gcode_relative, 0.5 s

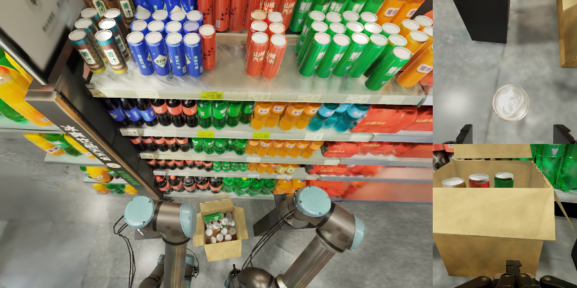R -245 -69 281, 83 10 -55, 12 -99 0, 1. L -235 259 192, 26 3 -97, 10 -100 0, 87. Camera -155 48 2001, 45 -3 -89, -6 -100 0

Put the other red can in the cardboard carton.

T1 G91 G1 X0.0 Y0.0 Z0.0 A0.0 B0.0 C0.0 S0.0
T2 G91 G1 X21.1 Y1.3 Z-47.3 A0.0 B0.0 C0.0 S87.0
